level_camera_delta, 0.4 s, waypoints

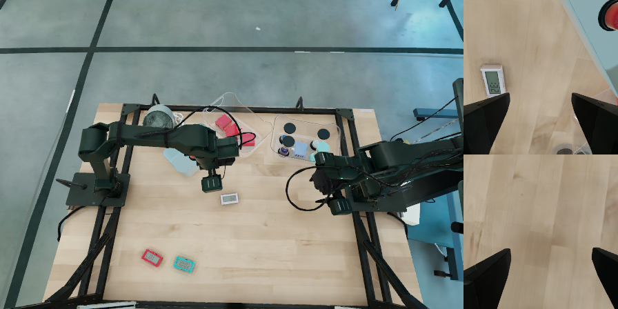R 271 763 225, -41 91 -6, -14 1 99, 65. L -59 812 312, 11 99 6, -15 -5 99, 65. Camera 935, 1 91 41, 100 -1 0

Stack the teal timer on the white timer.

R500500500500500500501 L451535348497524502501
